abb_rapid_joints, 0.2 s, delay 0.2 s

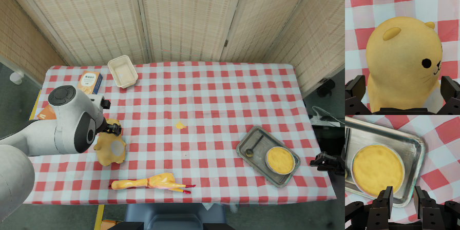R joints -18 -6 -26 -145 12 136 -68, 341 -526 171, 9 17 -98, -46 -87 -19, 25. L joints 3 3 0 -143 0 146 -38, 466 277 125, -1 0 -100, -6 -100 0, 85. Camera 246 -14 864, 38 2 -92, 2 -100 -2
T_ROB_R: MoveAbsJ [-17.8,-6.2,-25.8,-145.1,11.5,135.7,-68.5], vmax, fine, tool0;
T_ROB_R: g_MoveTo 25.4;
T_ROB_L: MoveAbsJ [3.3,3.1,-0.1,-143.2,0.0,146.0,-38.1], vmax, fine, tool0;
T_ROB_L: g_MoveTo 84.9;

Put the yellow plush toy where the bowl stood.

T_ROB_L: MoveAbsJ [3.3,5.8,-0.1,-143.6,0.0,149.3,-38.2], vmax, fine, tool0;
T_ROB_L: g_MoveTo 84.5;
